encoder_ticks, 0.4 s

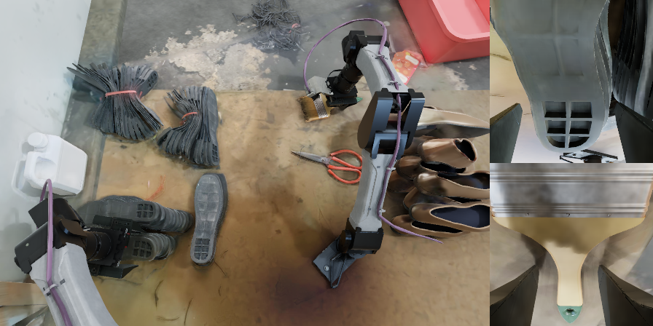R joints -42 140 122 -75 -9 -104, 344 -547 15, 6 15 -99, 88 -47 -2, 50. L joints 2 117 104 -79 5 -40, 357 208 111, -3 -9 -100, 68 -73 4, 77. Camera 167 13 821, 25 -21 -95, -64 -77 0
1576,3640,3433,1196,1948,865,50,2076,3378,3227,1151,2104,1592,77

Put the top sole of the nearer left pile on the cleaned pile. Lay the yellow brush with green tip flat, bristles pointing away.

1573,3651,3436,1201,1937,860,0,2076,3378,3226,1153,2106,1592,18
